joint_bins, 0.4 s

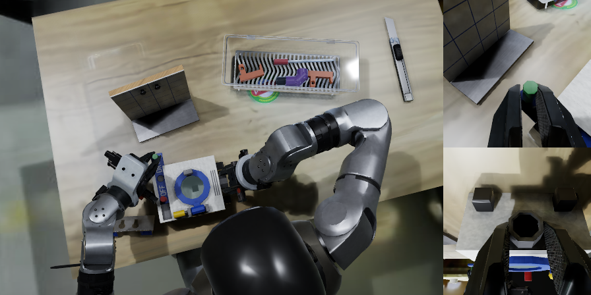R joints -61 -56 56 -44 -86 -64 23, 169 -23 48, 13 49 -86, -97 26 0, 26. L joints -17 54 -11 -25 -36 38 -38, 274 79 73, 42 -75 -51, -87 -49 1, 10. Camera 100 19 931, 15 -8 -99, -46 -89 0

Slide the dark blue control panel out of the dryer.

128 128 128 128 128 128 128 0 102 118 115 150 134 131 124 0
